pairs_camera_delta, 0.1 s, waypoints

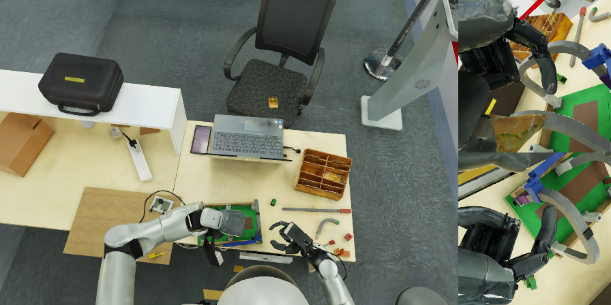R 159 304 1122, -95 15 26, 1 -85 53, 36, tips 26 107 127, 18 148 136, 2 107 74, -19 110 78, -39 109 74. L 8 298 1152, -7 22 97, -100 0 -7, 24, tips 55 -113 114, 57 -144 129, 28 -105 68, 7 -114 72, -12 -119 68. Camera 1320, 1 -46 -89

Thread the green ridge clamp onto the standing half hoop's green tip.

R: position x=+10 y=-15 z=+27 rotation rx=-1.0 ry=+6.9 rz=+0.4 grip=-1 thumb thumb_x=+0 thumb_y=+0 thumb_z=+0 index index_x=+0 index_y=-1 index_z=+0 ring ring_x=+0 ring_y=+0 ring_z=+0 | L: position x=-9 y=-6 z=-24 rotation rx=+0.7 ry=-0.1 rz=-0.8 grip=+16 thumb thumb_x=+0 thumb_y=+4 thumb_z=+3 index index_x=+2 index_y=-7 index_z=+1 ring ring_x=+0 ring_y=+0 ring_z=+0
